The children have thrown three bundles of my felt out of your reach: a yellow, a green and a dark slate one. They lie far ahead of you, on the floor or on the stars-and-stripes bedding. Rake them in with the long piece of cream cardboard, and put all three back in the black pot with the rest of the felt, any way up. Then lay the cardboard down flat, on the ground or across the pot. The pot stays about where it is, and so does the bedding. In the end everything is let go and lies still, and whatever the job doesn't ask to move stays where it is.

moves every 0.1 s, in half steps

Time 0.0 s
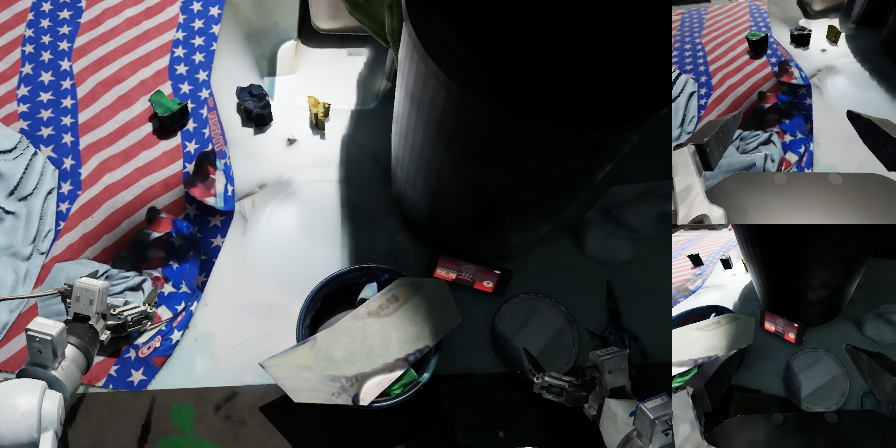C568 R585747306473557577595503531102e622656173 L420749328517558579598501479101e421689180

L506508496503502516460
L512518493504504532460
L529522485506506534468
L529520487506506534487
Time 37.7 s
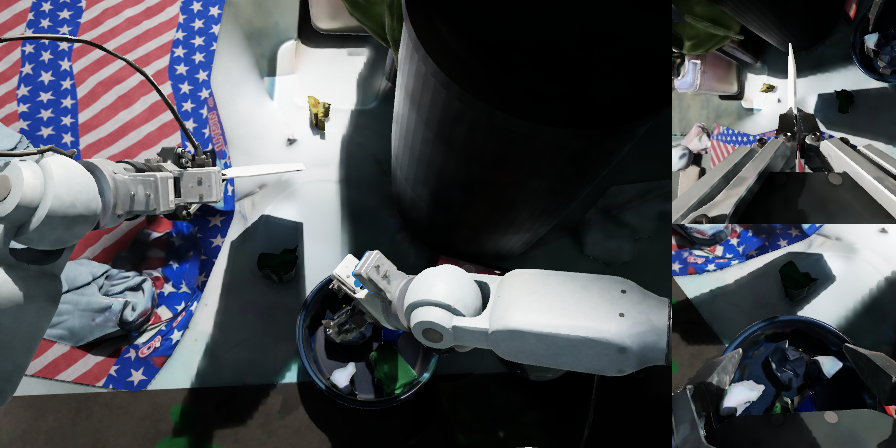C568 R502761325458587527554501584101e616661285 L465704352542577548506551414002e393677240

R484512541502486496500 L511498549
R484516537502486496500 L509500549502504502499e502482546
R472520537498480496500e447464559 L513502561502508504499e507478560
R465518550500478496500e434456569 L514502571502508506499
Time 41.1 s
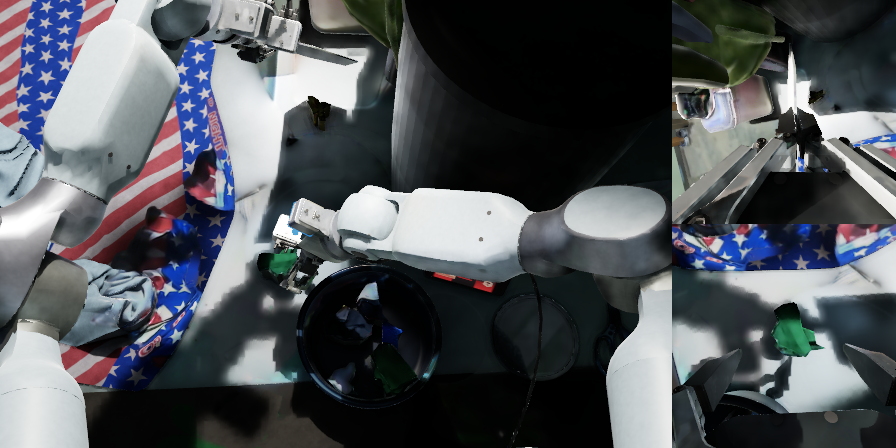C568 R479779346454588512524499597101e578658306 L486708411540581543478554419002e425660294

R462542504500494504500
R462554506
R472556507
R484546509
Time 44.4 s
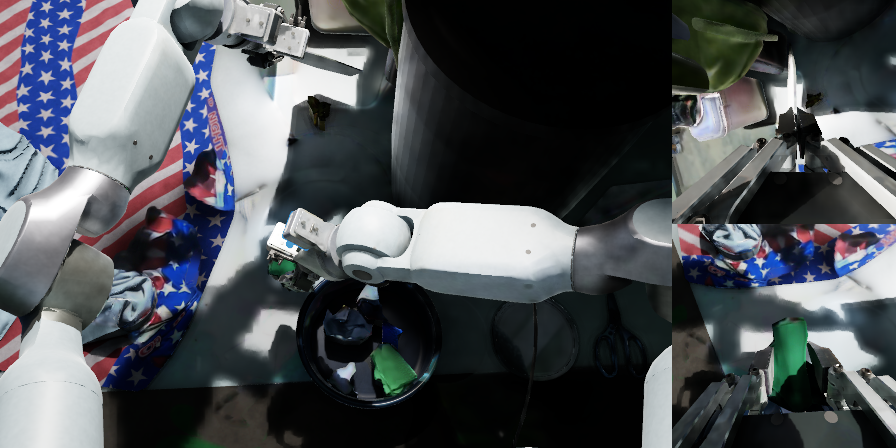C568 R480760333455588516533500594034e594656302 L488718414540583540476551418002e432659297

R516490455500510502490e520474503 L491540510
R532488458504516500490 L498542508
R541496434498518500490 L502554504496500500499
R518496453498510502490e518490495 L498538500
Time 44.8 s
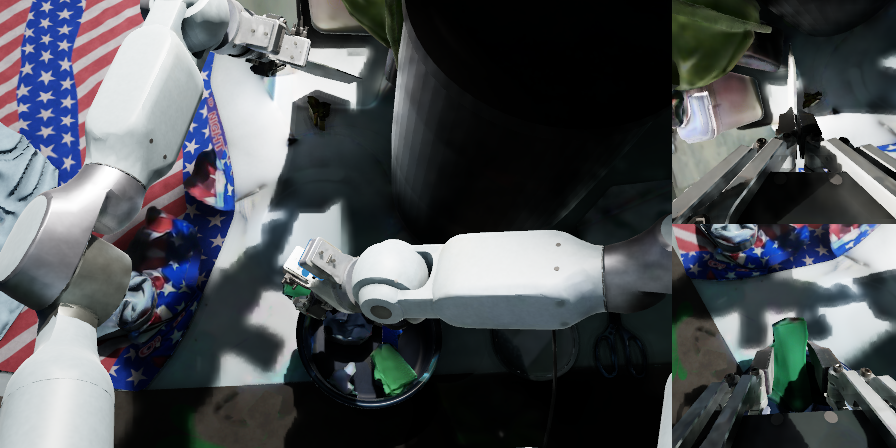C568 R486760324457588521544500590034e601655299 L488726415540583539476550417002e436659298

R514490459500510502490e514482501 L489520487
R532488458502516500490 L487510475
R539494434500520502490 L488516465
R520498453500512502490 L497512476
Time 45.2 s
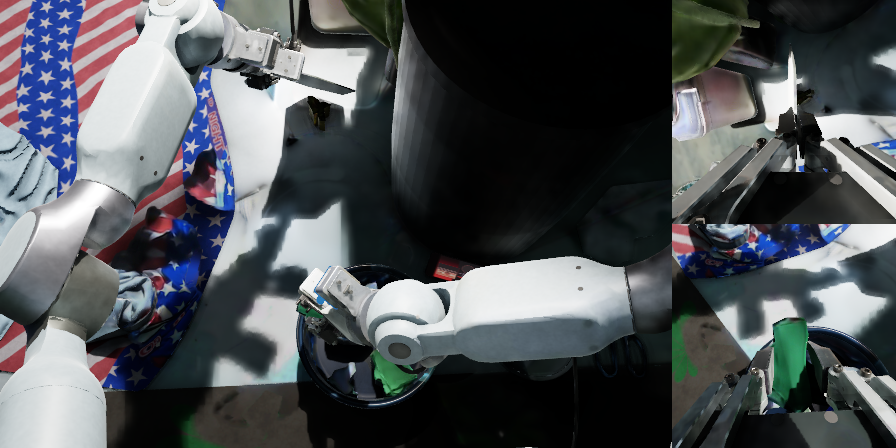C568 R493758315460588527554499584034e606655296 L485729411539584539476550417002e431662295

R514518459498508502490e502502498 L498502470e463510480
R522534465500514500490e500510496 L490498453e446516469
R526538461498510498490 L484502455
R509548476 L495498446494500502499
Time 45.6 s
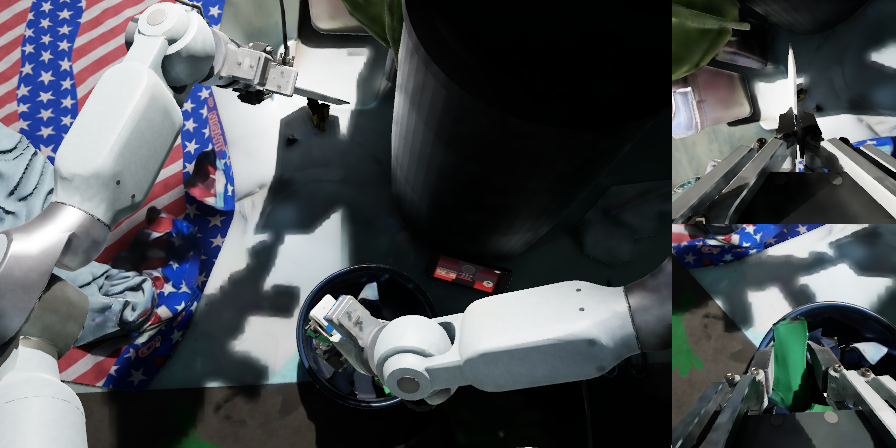C568 R496764308461588529560500580034e606658295 L483729404539584538477549416002e423665290

R502562498 L494492432490498501499
R502558502 L491494441492500502499
R502550502 L489496439492500502499
R500548504 L488494429490498501499
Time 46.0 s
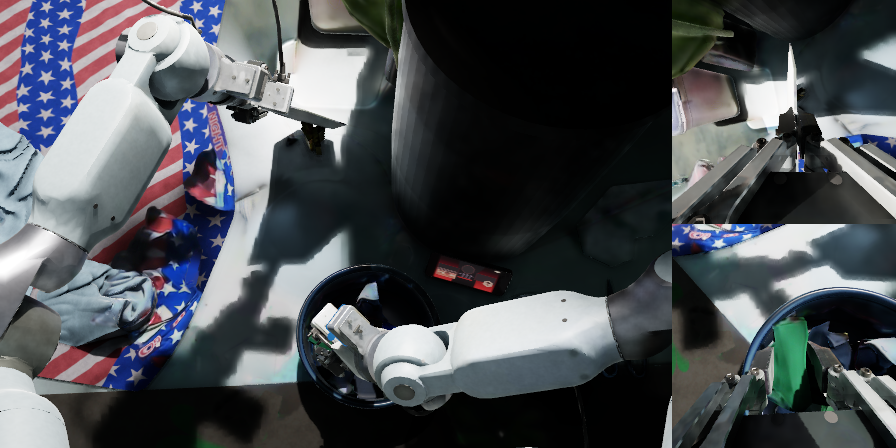C568 R496775308461588529560500580034e604662293 L481726392537587534477544413002e416667284

R502540502e493526488 L489494439492498502499
R502532502e497524488 L491496439492498502499
R500526504 L490496429492498502499
R500520506 L489498439
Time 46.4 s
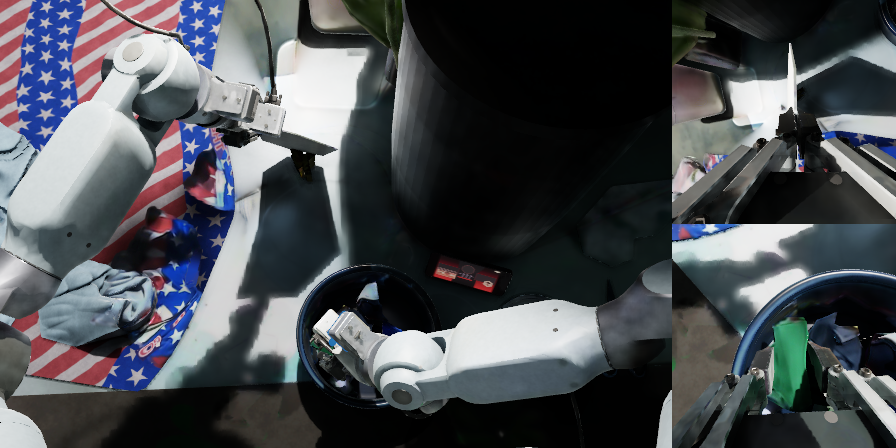C568 R497782308462588528560500580034e603666292 L478725380535589530479539410002e408668278

R500518504 L493502438
R500522504 L492502427496500500499e452492457
R502520502 L491502437e456486466
R500510502502500500514 L491502437
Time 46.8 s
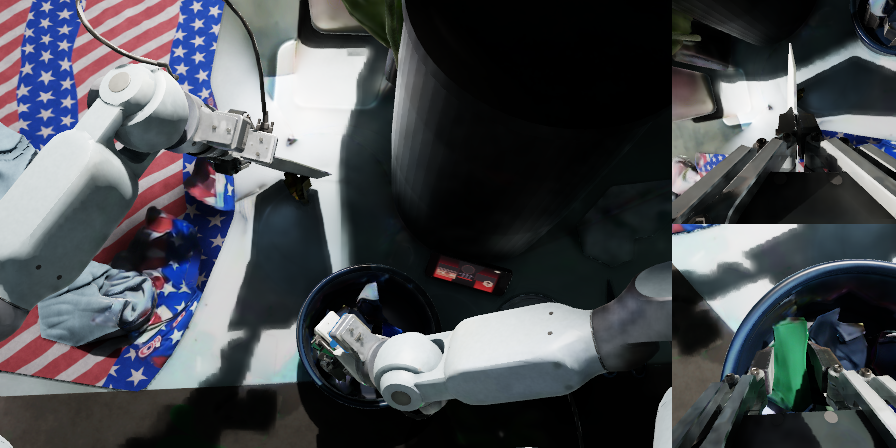C568 R497785308462588529560500580035e602668291 L476725368535589529479538410002e400667270

R498502502502500500507 L494504430500500500499
R498500502500500500505 L493504438
L495502438
R498498504 L492500431500498500499
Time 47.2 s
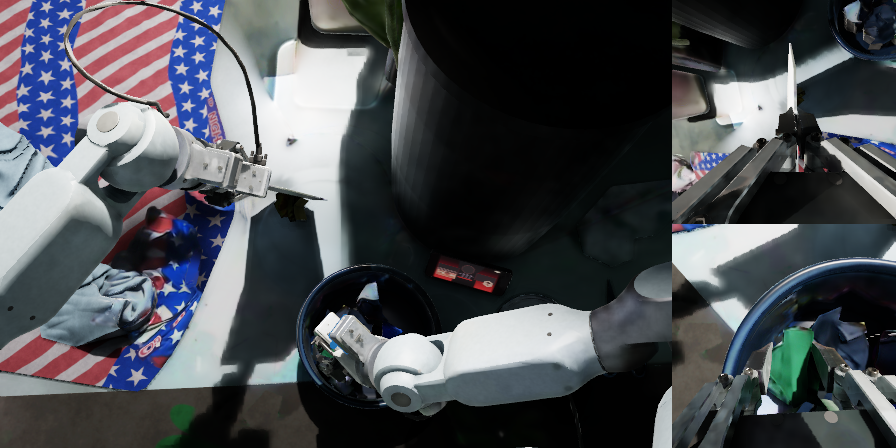C568 R497785308462588529560500580041e602668291 L474725356534589530480538410002e394666261

R498498504 L493502438
R500472504 L495502436
R502448502 L492500429
R498446504 L491502437498498500499
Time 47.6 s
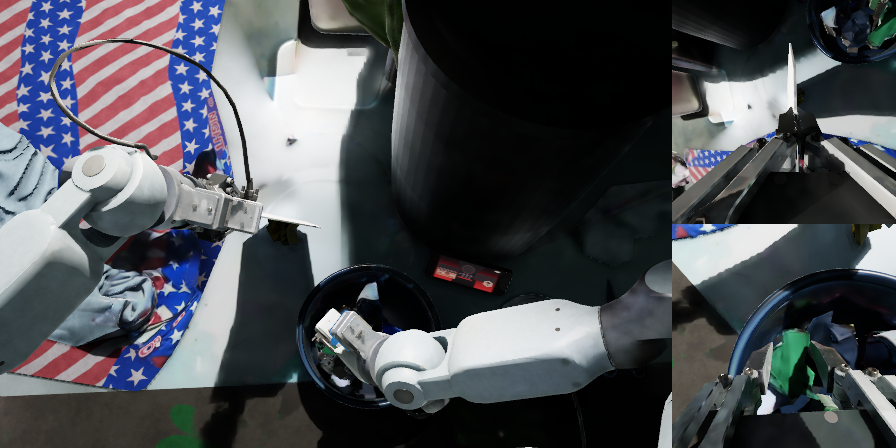C568 R498780308462588529560500580041e604665291 L472726343534589530480538409002e387664252

R512446503502504504540e537484486 L495502440
R532440502502506504540e553478477 L493500434
R534446500502506502540 L491502437
R534448502502506502530 L495502446
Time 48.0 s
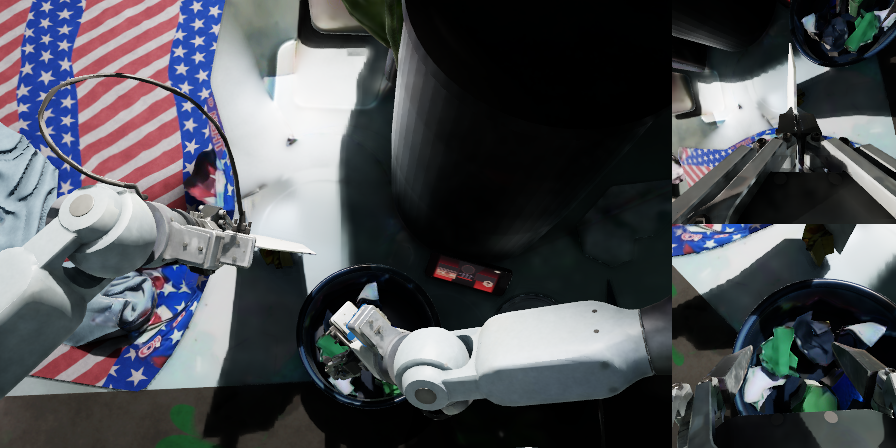C568 R504770308462587531563500577088e613660288 L470726332534589530481538409002e382660243

R542448502502508504519 L493500450
R550448505504510504509 L493500450500498500499
R548446502504510504500 L494498462
R548446501502510504500 L500494470
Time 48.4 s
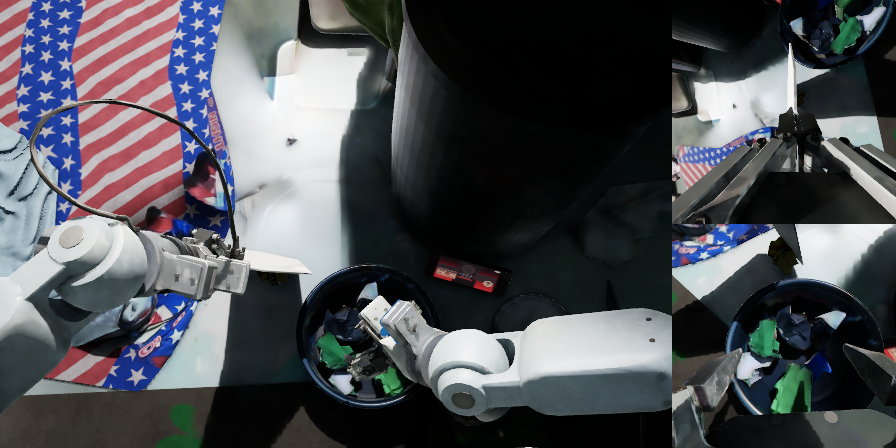C568 R515760309463586535568499573101e623654282 L469726324534589530482538409002e379656237

R548448502502510504500e555470453 L497492480
R526468501502506502500e532486468 L502468502502500498499
R504488498 L505448520
R494496498 L503452526504500500499
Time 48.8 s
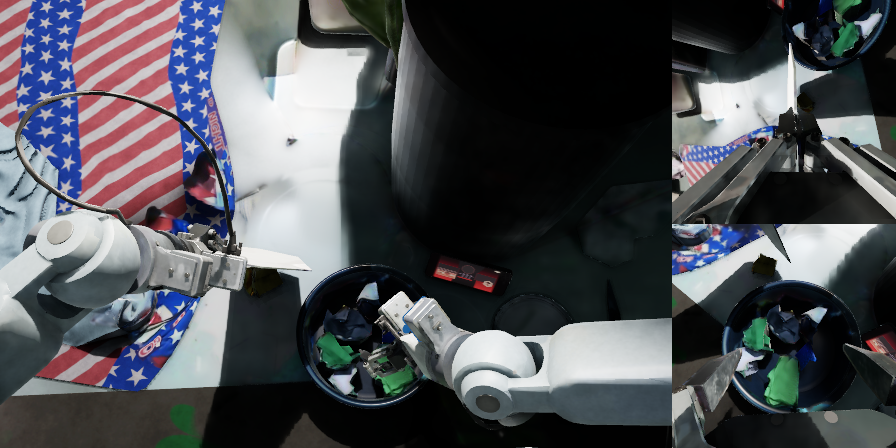C568 R520755309463585537571500570101e629650277 L469719325534589531482538410002e378654237

L503456512508500498499
L500460500508500498499
L500462496506500498499
L500470496504500498499e497496488
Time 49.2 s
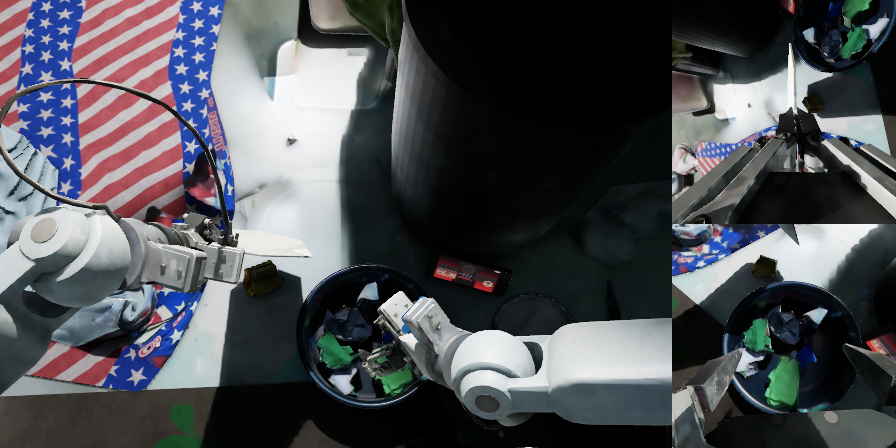C568 R520755309463585537571500570101e629650277 L469711326535587535482543412002e377652237

L500476498504500498499e499500488
L500482496504500500499
L498484496
L498486498504500500499
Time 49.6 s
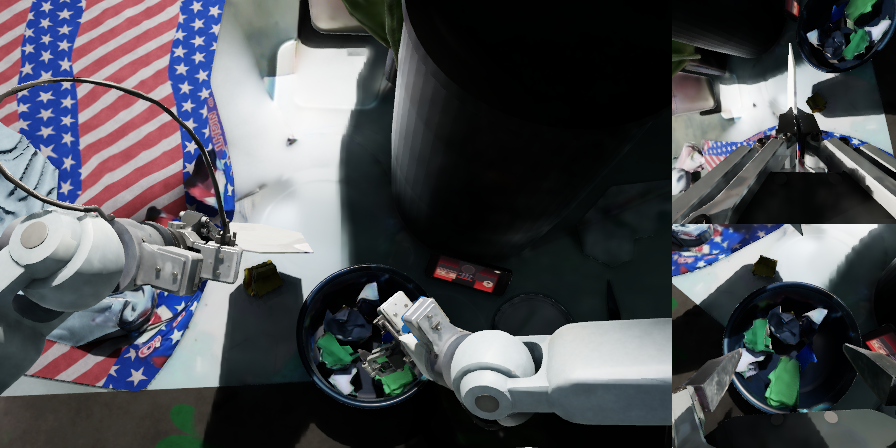C568 R520755309463585537571500570101e629651277 L469708325535586538482546413002e377652235

L498484498
L500486494
L500490496
L498494500
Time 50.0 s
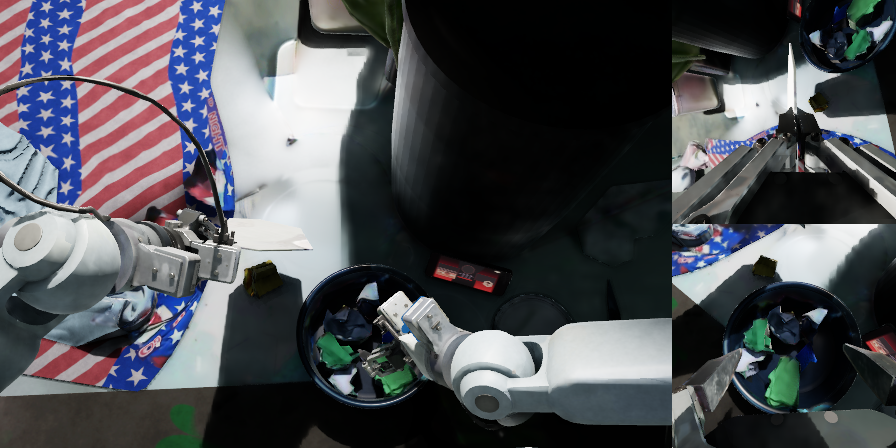C568 R520755309463585537571500570101e629651278 L469705325535585538482546413002e376651235

hold
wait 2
R475512513 L485512517506500498499
R451524523502502502500 L472522537512500499499
R440530533 L460534542512500501499
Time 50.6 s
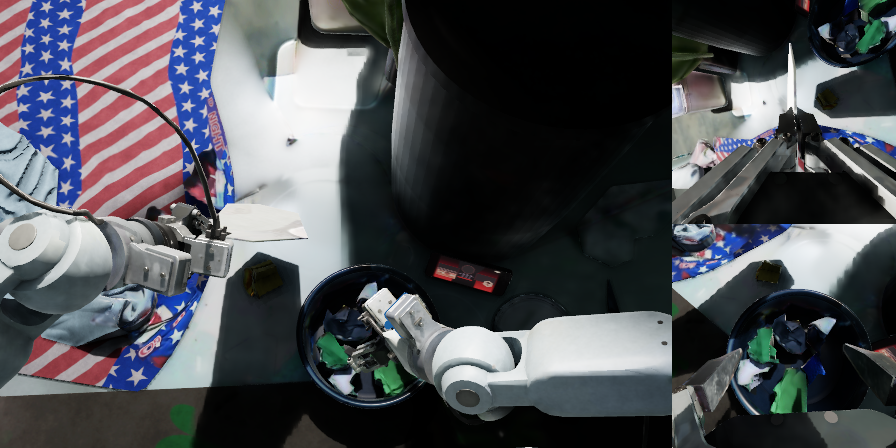C568 R512757312463585538571500570101e624655281 L466707330537582544482552417002e376650232

R465524522502504500500 L470524529508500502499
R465520526502504502500e467536510 L471526527506498502499
R453526528502504502500e457544510 L472530539512500501499
R442530531502506502500 L462538542512500501499
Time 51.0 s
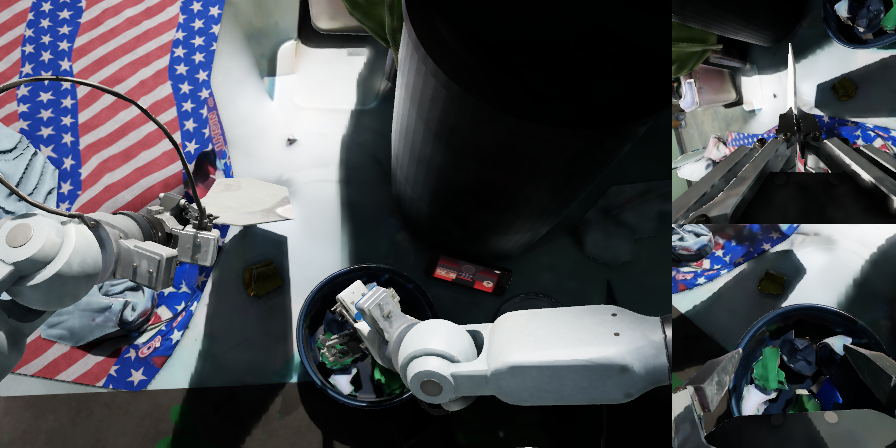C568 R503762317462584540573500569101e615662285 L461712338536578550481559422002e375650231

R463522522 L473530525
R465522524 L473530527506498500499
R454528532502504500500 L472532539512500501499
R442530533504504502500 L466542540512500501499
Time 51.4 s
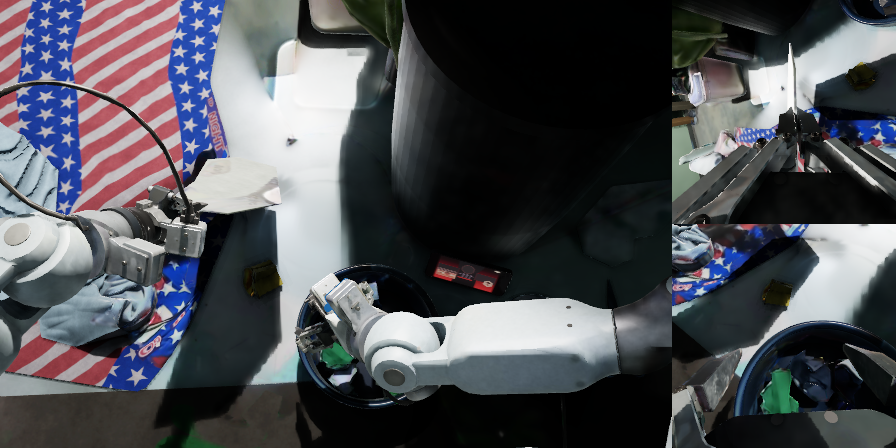C568 R493767321462583541574500567101e605669288 L455717346536574556481565426002e376651230

R465522524e464530500 L477530527506500500499
R467524526502504500500e464530498 L477532525506500500499
R456532532 L478536537512500501499
R444536533502504502500 L470546540510500501499
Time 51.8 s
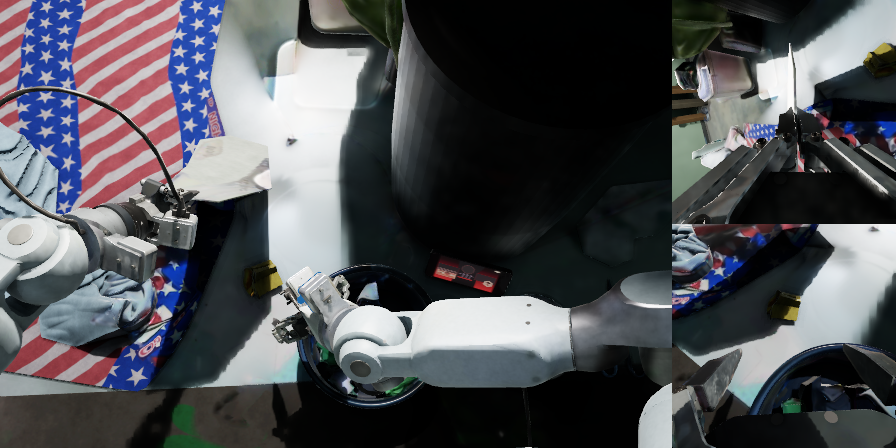C568 R483772326462582543575500566101e596674289 L451723353537570561480570432002e377654230

R471526527 L481534525506500500499
R477532527 L479534527508498500499
R470544536 L482540535510500501499
R466546538 L478550535508500500499
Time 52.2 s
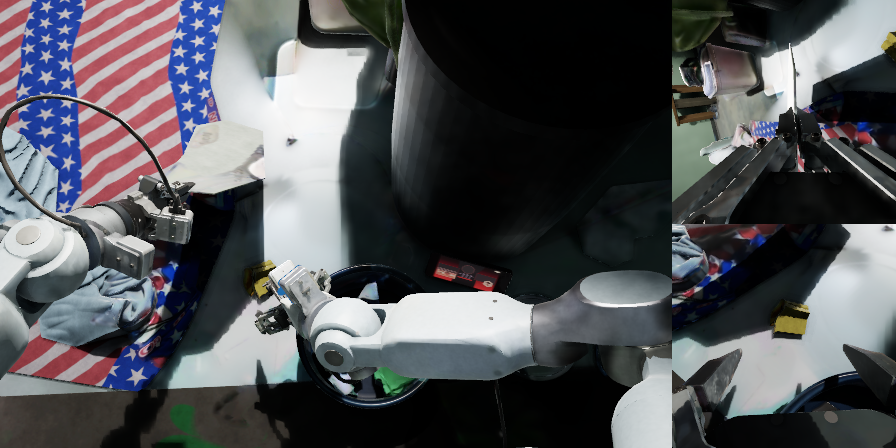C568 R475779331462582543576501565101e587678290 L447730360537566566479575437002e379659231

R480536533e464524492 L483536527508500500499
R495518520e487516489 L483528523508500500499
R504508506 L487528521506500500499
L489530517504500500499e516528503
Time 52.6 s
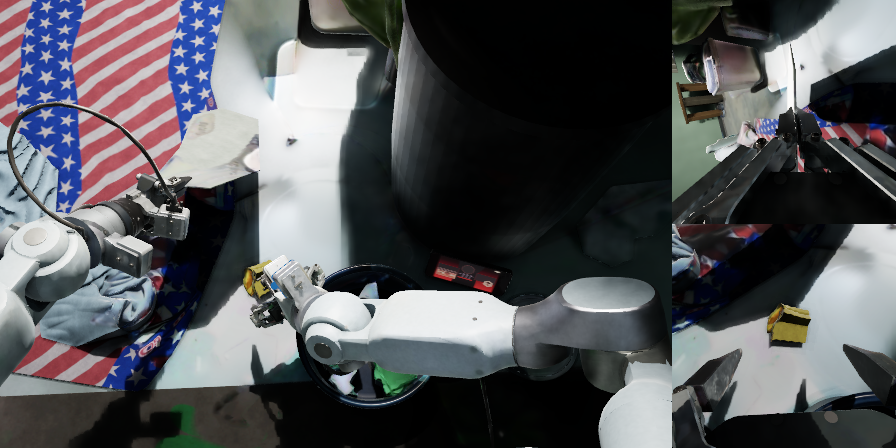C568 R474782334463582544576500565101e583681289 L444735365537562569479578441002e381663233

L491522516504500500499e514524501
L491516514
L491514510504498500499
L495510510
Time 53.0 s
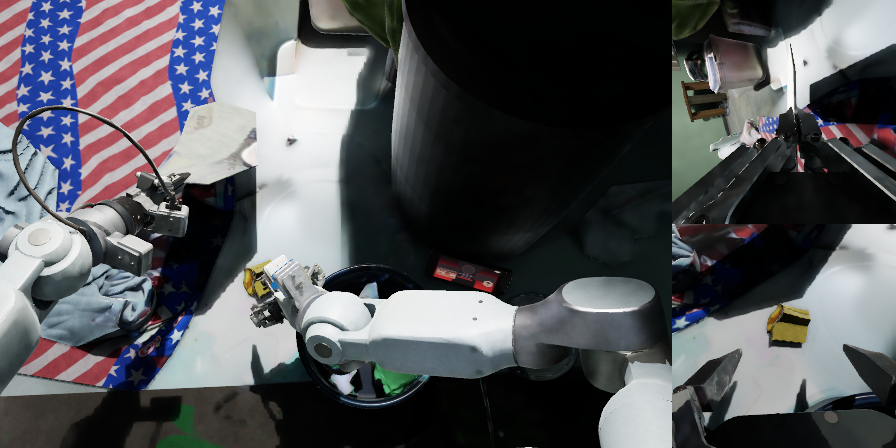C568 R474782334463582544576500565101e583681289 L442738368536560571479580444002e383666233

L496514506502500500499
L498514508
L496512508502500500499
L498506506
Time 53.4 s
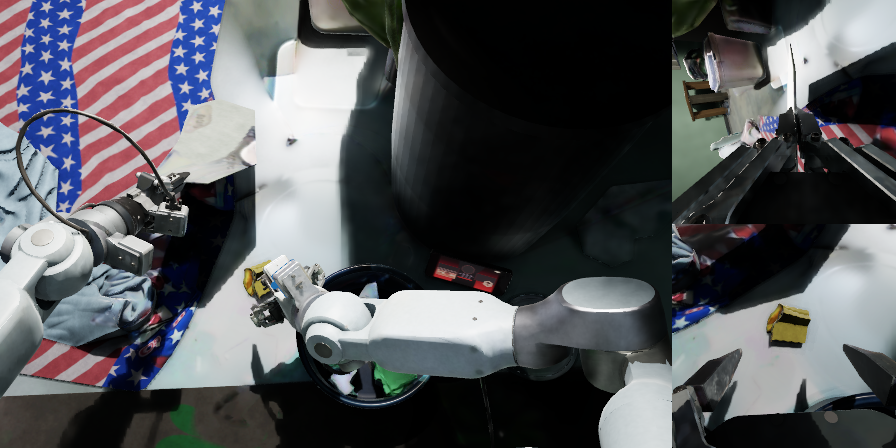C568 R474782335463582544576500565101e583681289 L442740369536559572479581445002e384668234

hold
hold
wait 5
R489520511
R479540525
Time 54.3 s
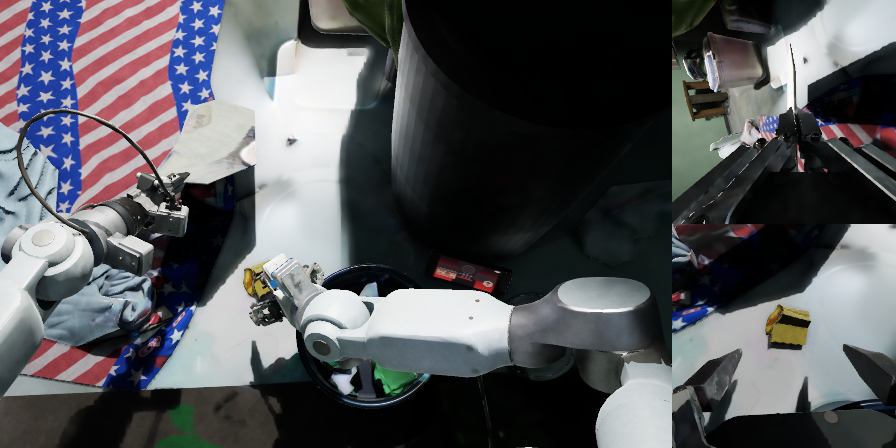C568 R472785336462582544576500565101e581682289 L442740369536559572479581445002e384668234

R474550531
R480554529
R485554527e449524483
R487550525e451524481
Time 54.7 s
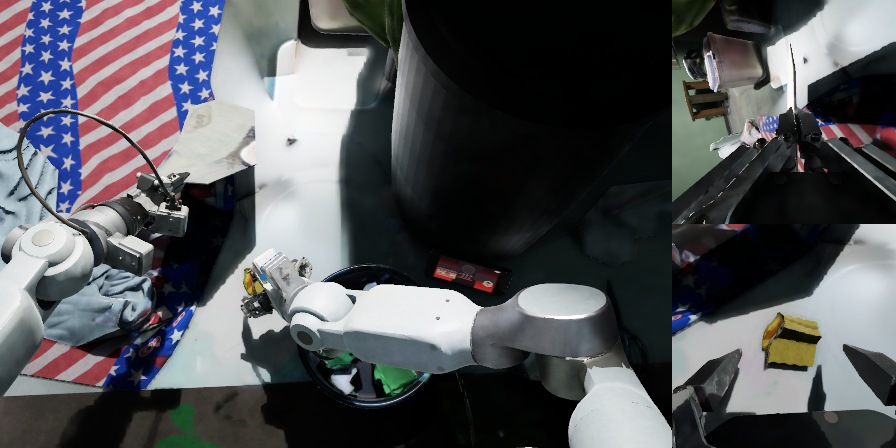C568 R467794342462582544576500565101e571685287 L442740369536559572479581445002e384668234

R489540519
R491530516
R495514510500502498460
R500506502500502498460
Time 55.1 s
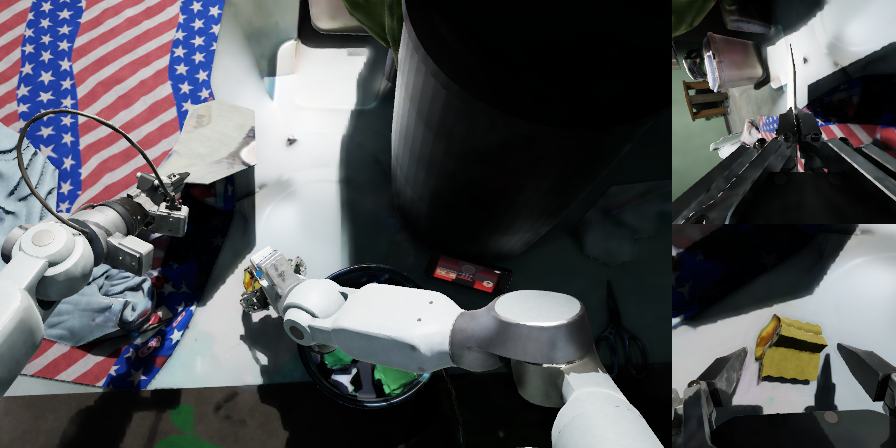C568 R466799345463582544576500565082e565687286 L442740369536559572479581445002e384668234

R500502500500500500460
R498500498500500500460
R498500498500500500460
R498500500500500500460
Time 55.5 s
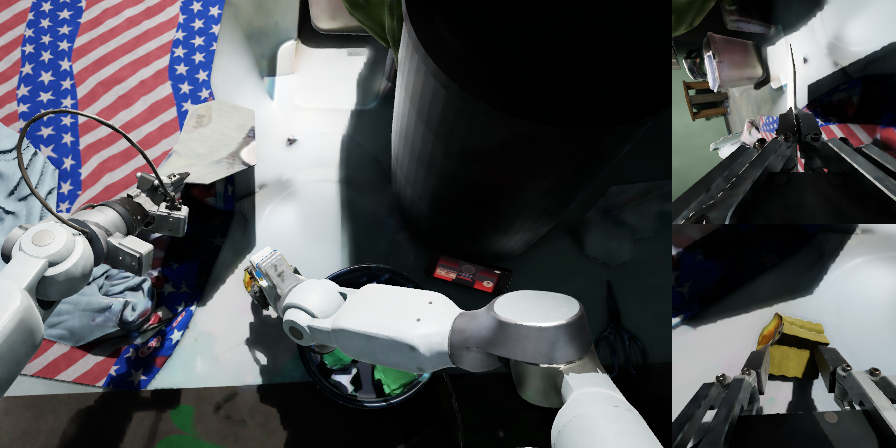C568 R466799344463582544576500564044e565687286 L442740369536559572479581445002e384668234

R500500500500500500460
R500500500500500500460
R500500500500500500460
R502466496
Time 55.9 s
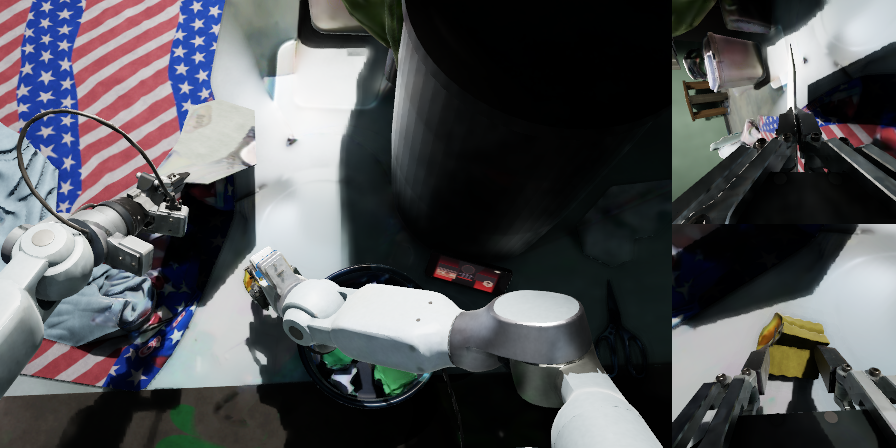C568 R466799344464582544577499564043e566686286 L442740369536559572479581445002e384668234

R504432492
R499400488
R495386480e560488503
R493380474e558488499
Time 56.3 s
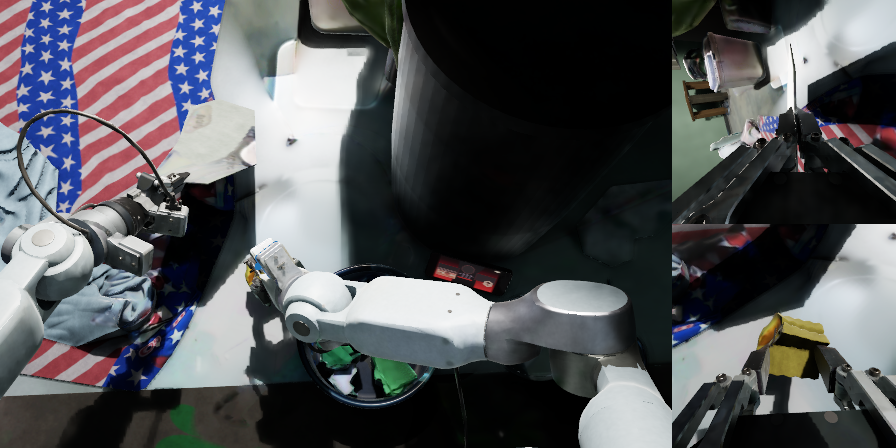C568 R469781342465583544577498564043e576683288 L442740369536559572479581445002e384668234

R494376470
R491422480
R490466493
R500496498
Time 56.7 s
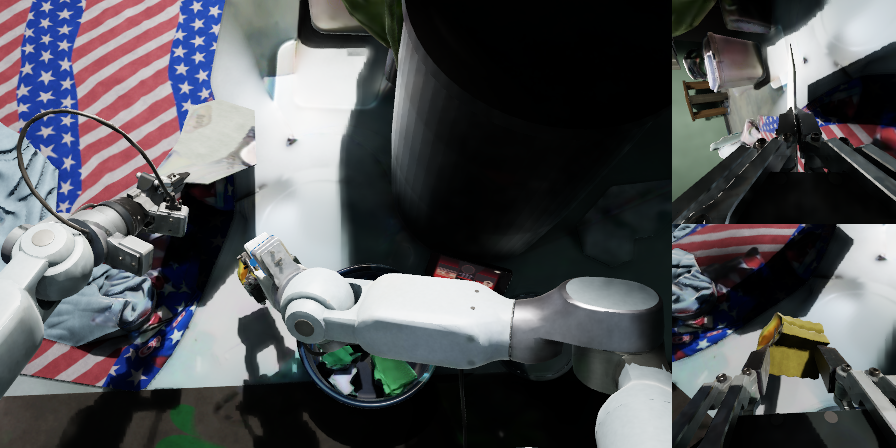C568 R468768338463582544577500564043e582682288 L442740369536559572479581445002e384668234

hold
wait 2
R527498487500508500490
R553494475500518500490
R564496463498520502490
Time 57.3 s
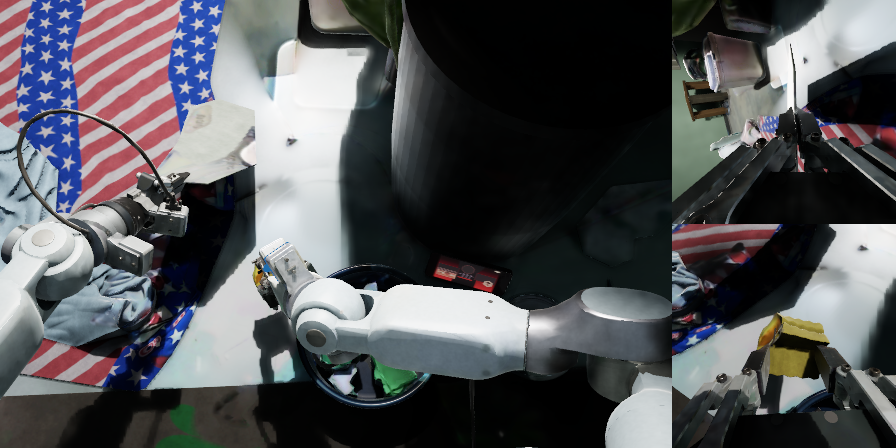C568 R476768336468582547582499558043e587683285 L442740369536559572479581445002e385668234

R531494474498510502490
R533494478500512502490 L524516491504502498499
R547490474502518502490e535502480 L547532482508504498499
R562496465500518500490e544504472 L562550469506504496499
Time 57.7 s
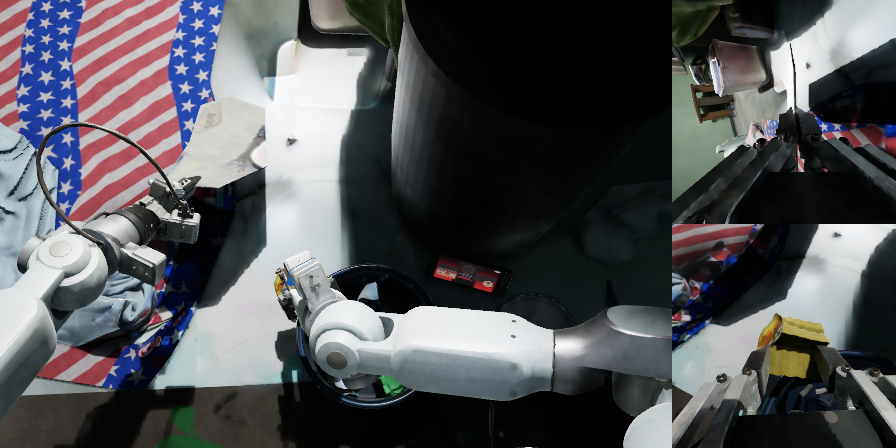C568 R486767331473582551588499548043e594684281 L448743368538555574479584449002e386671233

R533496474498510500490 L539534478
R533496474498512502490 L537532480504502498499
R549490475502518502490 L543534484510502501499
R564494467500520502490 L560550471506504498499
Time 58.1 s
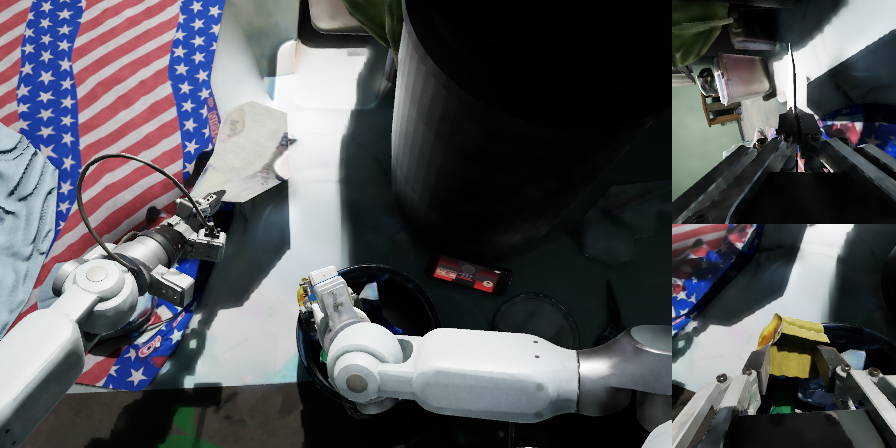C568 R496766326479582553592499538043e600685275 L457750365540550577479586455002e390676232

R535496476498512502490 L537536478
R531502480500510502490 L533532482504500498499
R541510478502514502490 L543534482508502498499
R556520471500516500490e526512453 L560550469506504496499
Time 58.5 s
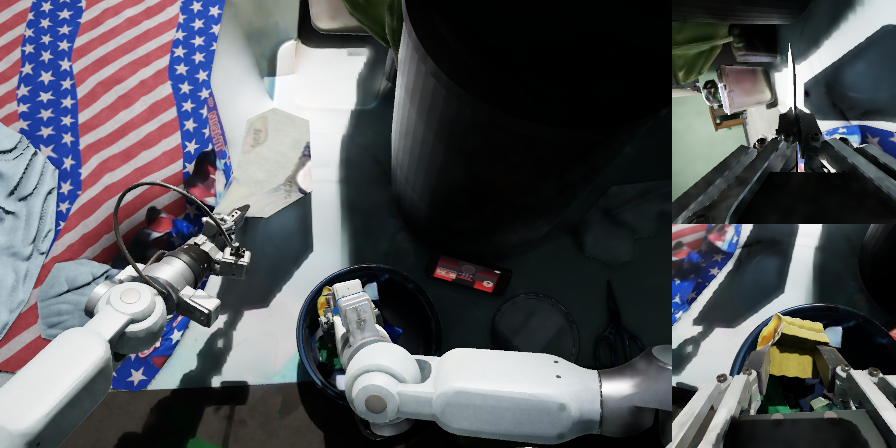C568 R505767322484582555596499529043e605685270 L467756361543546578479589459002e394681231

R531512478498510500490e516512465 L533534482
R511530491 L527542485502500500499
R498548502 L531550488506502500499
R504546500 L531548482
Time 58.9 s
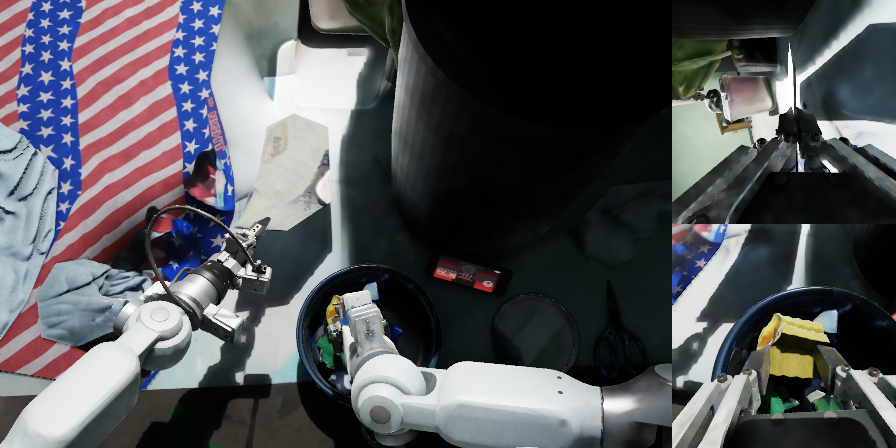C568 R508773320485582555597500526043e606688266 L474764358544542579480591463002e400687231

R504538496 L505552484500500500540
R500534500 L492554494502498500540
R500536498 L489572483498498502536
R500534498 L485574477496500502517
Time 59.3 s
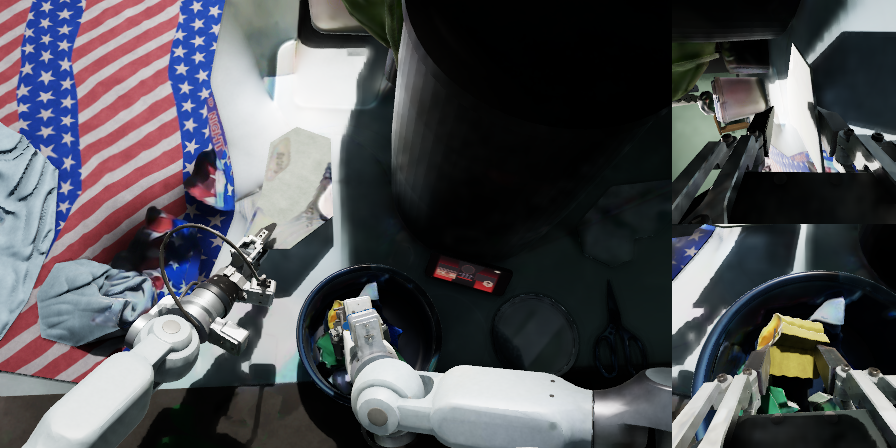C568 R508780320485582555597500526043e605689265 L474774356544541580480591464042e405691232

R500520498500500500514e493510488 L483574477498500502506
R500508498500500500513e497508490 L483574479e532524498
R498502500500500500510 L487576481
L485574485
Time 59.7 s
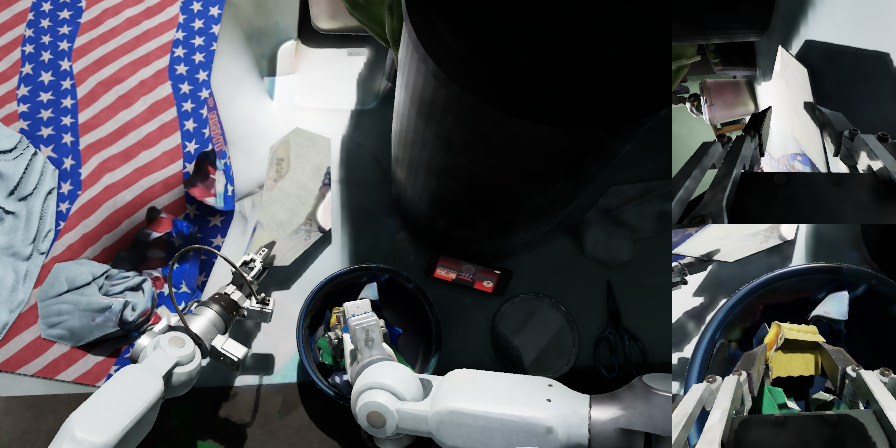C568 R508782319485582555596500526054e604690264 L473788353545541579480591464045e411695232

R500470500 L481556481490498505515
R502440498 L479536477484498507515
R498438502 L485514483490500505510
R511446489500494502540 L487506477486500507500
